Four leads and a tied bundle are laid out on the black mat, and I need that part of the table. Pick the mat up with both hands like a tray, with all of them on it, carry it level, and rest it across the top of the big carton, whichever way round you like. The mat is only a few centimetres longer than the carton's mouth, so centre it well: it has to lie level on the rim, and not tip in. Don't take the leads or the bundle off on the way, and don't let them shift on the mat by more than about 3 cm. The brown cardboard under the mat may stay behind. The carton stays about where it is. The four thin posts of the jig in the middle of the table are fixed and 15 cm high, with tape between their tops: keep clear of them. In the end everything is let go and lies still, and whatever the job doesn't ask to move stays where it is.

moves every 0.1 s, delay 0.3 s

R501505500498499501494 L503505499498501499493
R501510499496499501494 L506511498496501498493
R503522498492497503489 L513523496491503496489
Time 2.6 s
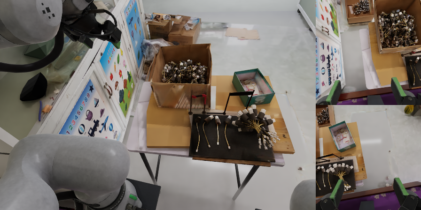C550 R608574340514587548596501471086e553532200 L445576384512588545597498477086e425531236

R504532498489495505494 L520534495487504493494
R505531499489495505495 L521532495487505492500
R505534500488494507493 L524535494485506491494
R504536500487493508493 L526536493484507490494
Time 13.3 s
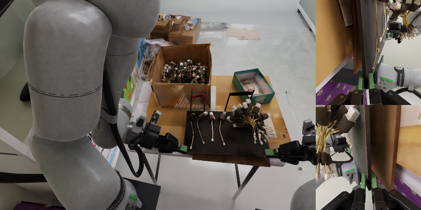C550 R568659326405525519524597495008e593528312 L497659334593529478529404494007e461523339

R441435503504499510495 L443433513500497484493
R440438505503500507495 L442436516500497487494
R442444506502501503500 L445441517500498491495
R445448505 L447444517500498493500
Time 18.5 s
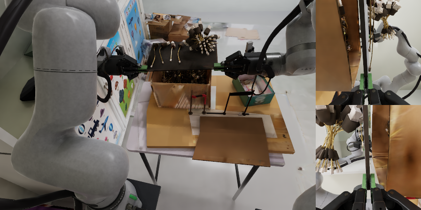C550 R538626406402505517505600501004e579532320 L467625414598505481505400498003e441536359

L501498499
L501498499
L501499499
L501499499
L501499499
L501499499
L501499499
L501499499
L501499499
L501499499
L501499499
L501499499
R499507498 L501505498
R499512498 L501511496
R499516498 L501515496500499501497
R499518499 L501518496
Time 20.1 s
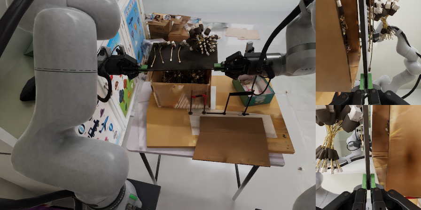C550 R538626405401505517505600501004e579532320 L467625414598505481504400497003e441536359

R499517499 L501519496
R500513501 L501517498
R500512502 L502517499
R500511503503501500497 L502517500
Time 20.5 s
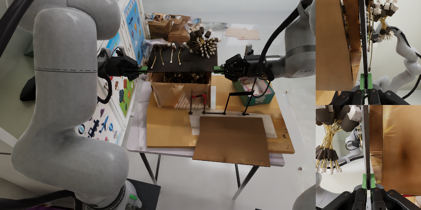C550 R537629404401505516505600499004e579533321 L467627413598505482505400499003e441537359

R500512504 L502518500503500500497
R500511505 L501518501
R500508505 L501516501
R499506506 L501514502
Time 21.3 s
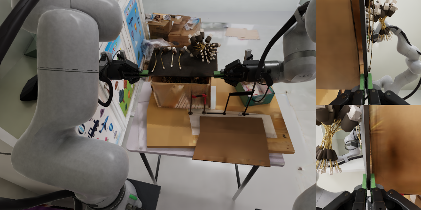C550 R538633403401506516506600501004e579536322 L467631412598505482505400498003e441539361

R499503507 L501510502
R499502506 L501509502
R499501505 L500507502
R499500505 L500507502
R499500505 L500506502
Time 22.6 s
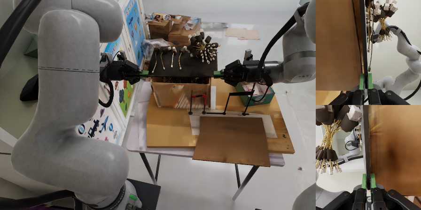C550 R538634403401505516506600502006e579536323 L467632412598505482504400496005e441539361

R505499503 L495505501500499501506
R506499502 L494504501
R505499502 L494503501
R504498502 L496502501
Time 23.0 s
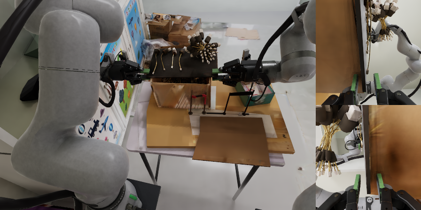C550 R536635404401505515506600502028e579537323 L469632412598505481504400496028e441540362

R503498501 L497501500
R501498501
R500498500
R499498499
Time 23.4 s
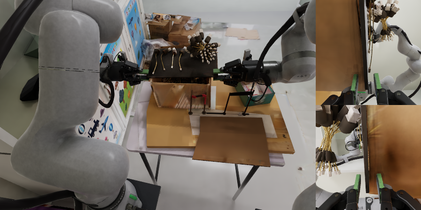C550 R537635404402506516506600502028e580537323 L467633413598505482504400496028e441540362

R511496497500500501540 L495499489500500501540
R523495495500500500540 L489498479500500501540
R531484494500500500540 L485490467500500505540
R534473493500499500540 L485480456501501510540
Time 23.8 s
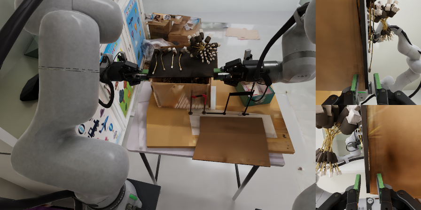C550 R538634404402505517505600501031e580537323 L467633413598505483504400496031e441540362

R527457491500498499536 L490460458502500515537
R518444490500497498527 L496444462504500520529
R508454490500497497518 L504448472503499515520
R501469489500497497509 L509460478501499508511
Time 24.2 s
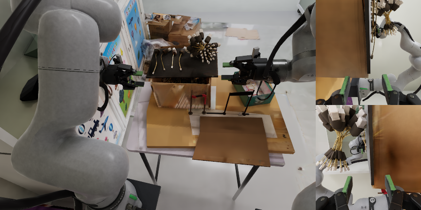C550 R547629405402502519503600501068e582535321 L460633405597513482513401496066e441534357

R497486486500498497500 L510476482499498502500
R496498485499498497500 L508492485497499501500e491484479
R496502485499498497500 L506499487496499501500
R497502486499498497500 L505498489496500501500
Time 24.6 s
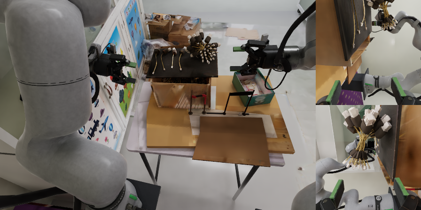C550 R550617406402503518503600503086e583531317 L460621402595526483524404489086e442521344

R497500489 L505495492
R498498493 L503493496
R499498497 L501494499
L499496500
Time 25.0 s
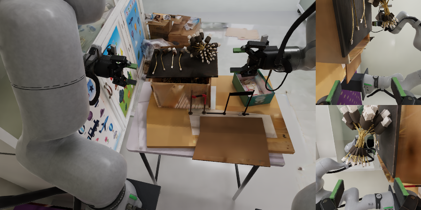C550 R549618403401504517504600501086e583530316 L461622399595526483525404493086e441519341

L498499501
R499502501
R499503501 L499502501
R500502501 L500502500
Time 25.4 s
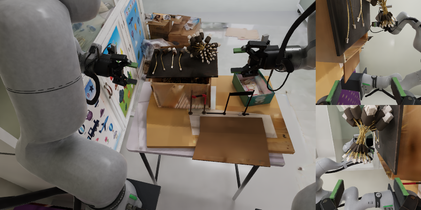C550 R549617402402505517506600501086e583528315 L461620398595526483525404493086e440518339

R500502502 L500502500
R501502502 L500502500
R501502502 L500502501
R501502502 L500502501
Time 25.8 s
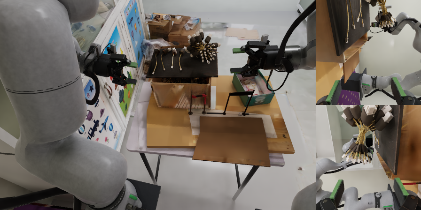C550 R549618402402506517506600501086e583528315 L461620398595526483525403493086e439518339

R501502502 L500502501
R501502502 L500502501
R501501502 L500502501
R501501502 L500502501
R501500502 L500502501
R501500502
R501499502
R501499502
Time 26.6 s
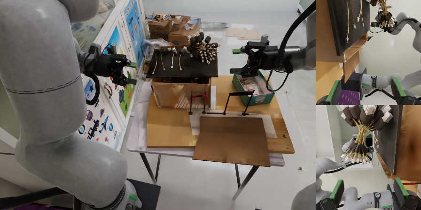C550 R549618402402506517506600501086e583528315 L461620398595526483525403493086e439518339

R501499502
hold
hold
hold
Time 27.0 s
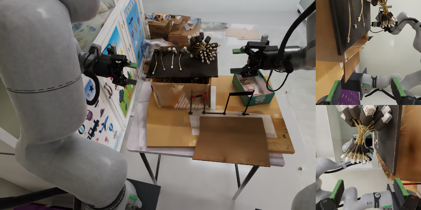C550 R549618402402506517506600502086e583528315 L461620398595526483526404493086e439518339

hold
hold
hold
hold
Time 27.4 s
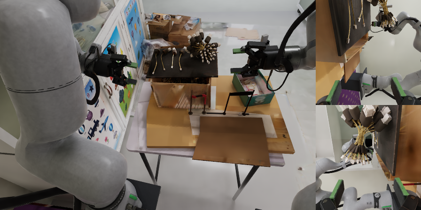C550 R549618403402506517506600502086e583528315 L461620398595527483526404493086e440518339

hold
hold
hold
hold
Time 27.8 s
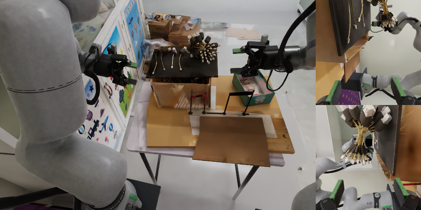C550 R549618403402506517506600502086e583528315 L461620398595527483526404493086e440518339

hold
hold
hold
hold
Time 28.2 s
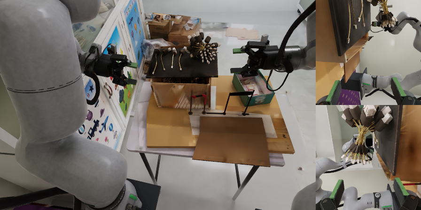C550 R549618402402505517506600502086e583528315 L461620398595527483526404493086e440518339

hold
hold
hold
hold
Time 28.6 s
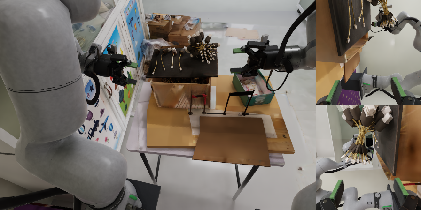C550 R549618402402505517506600502086e583528315 L461620398595527483526404493086e440518339

done
